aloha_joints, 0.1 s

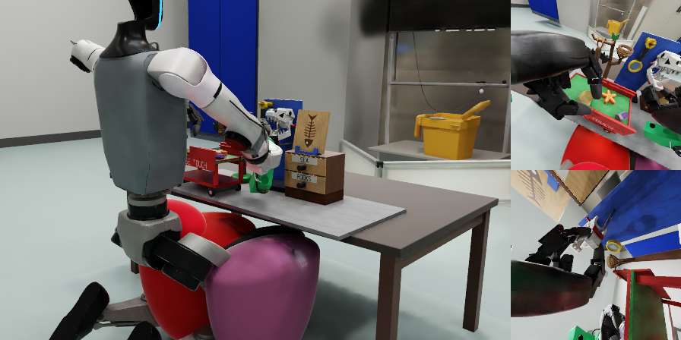R joints -47 -12 86 55 -81 50 -65, 392 14 163, 97 21 14, -21 98 1, 25, tips 4 69 132, 2 104 125, -42 41 60. L joints -53 103 -92 -34 -41 5 32, 240 173 173, 6 -52 -85, -98 14 -16, 19, tips 5 -72 128, 2 -100 124, -42 -40 59. Camera -521 -933 352, 66 72 -20, 74 -67 0
[-0.920, 1.790, -1.598, -0.588, -0.715, 0.086, 0.553, 0.21, 0.005, -0.072, 0.128, 0.002, -0.100, 0.124, -0.042, -0.040, 0.059, -0.828, -0.211, 1.499, 0.967, -1.410, 0.879, -1.139, 0.27, 0.004, 0.069, 0.132, 0.002, 0.104, 0.125, -0.042, 0.041, 0.060]

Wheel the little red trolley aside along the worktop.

[-0.920, 1.790, -1.598, -0.588, -0.715, 0.086, 0.553, 0.27, 0.005, -0.072, 0.128, 0.002, -0.100, 0.124, -0.042, -0.040, 0.059, -0.828, -0.224, 1.508, 0.947, -1.420, 0.880, -1.120, 0.44, 0.003, 0.067, 0.133, 0.001, 0.106, 0.126, -0.042, 0.041, 0.060]
